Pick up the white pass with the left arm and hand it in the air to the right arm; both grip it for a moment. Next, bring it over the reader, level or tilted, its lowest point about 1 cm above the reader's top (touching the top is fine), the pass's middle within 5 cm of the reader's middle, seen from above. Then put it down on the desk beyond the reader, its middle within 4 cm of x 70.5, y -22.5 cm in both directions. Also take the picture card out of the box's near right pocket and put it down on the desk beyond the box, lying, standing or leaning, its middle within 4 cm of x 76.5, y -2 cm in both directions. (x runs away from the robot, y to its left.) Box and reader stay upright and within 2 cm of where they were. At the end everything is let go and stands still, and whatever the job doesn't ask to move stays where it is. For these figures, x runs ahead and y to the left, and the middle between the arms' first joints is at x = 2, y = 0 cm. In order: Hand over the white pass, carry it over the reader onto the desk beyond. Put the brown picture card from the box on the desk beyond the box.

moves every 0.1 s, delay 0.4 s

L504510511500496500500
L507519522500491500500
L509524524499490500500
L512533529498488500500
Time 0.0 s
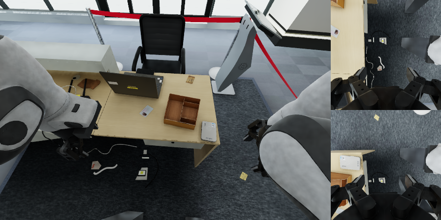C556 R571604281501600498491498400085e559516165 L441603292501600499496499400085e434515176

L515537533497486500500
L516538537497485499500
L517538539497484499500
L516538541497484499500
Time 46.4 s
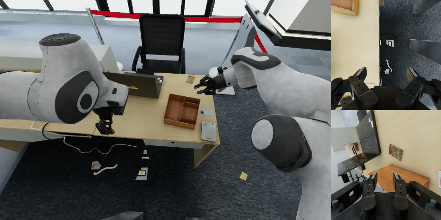C556 R550646389417555506552581474034e581565276 L453614315500600501492501400085e440508204

R500501503
R500501503
R500501503
R501502503
R500502503
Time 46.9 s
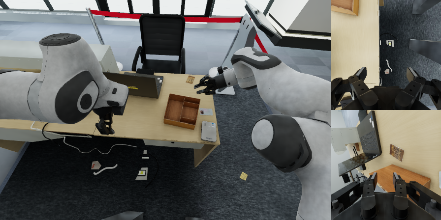C556 R550645389417555507552582474034e581566276 L453614315500600501492501400085e440508204

R500501502
hold
hold
hold
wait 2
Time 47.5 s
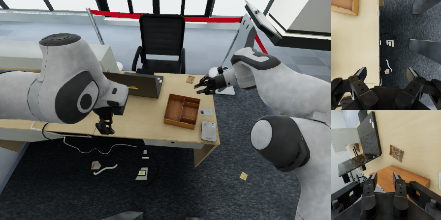C556 R550646389417555507552582475034e581566276 L453614315500600501492501400085e440508204

hold
hold
hold
hold
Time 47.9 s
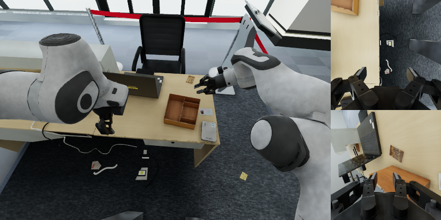C556 R550646390417555507552582475034e581567276 L453614315500600501492501400085e440508204

done
